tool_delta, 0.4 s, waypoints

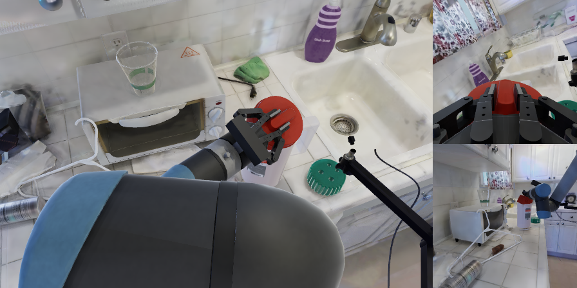R 134 551 453, 72 16 68, 58 40 -71, 25. Camera 812, 0 81 58, 100 0 0

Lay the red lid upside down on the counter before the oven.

R557475476507496513475
